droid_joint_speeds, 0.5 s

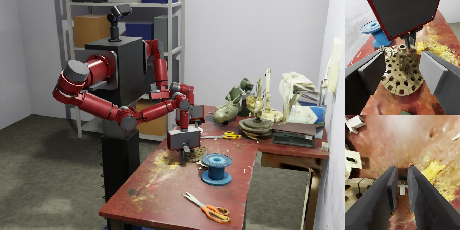R joints 146 -120 69 45 2 -106 -92, 435 -181 37, 0 -1 -100, -78 -62 0, 13. L joints -103 -106 144 -94 -18 58 31, 424 -46 123, 26 -81 -53, -96 -19 -19, 49. Camera 948 -1737 860, -32 88 -34, 94 34 0

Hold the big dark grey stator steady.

[-0.12, 0.05, 0.04, 0.26, 0.03, -0.08, -0.10, 0.89, -0.01, -0.03, 0.00, 0.09, 0.00, -0.05, 0.02, 0.49]
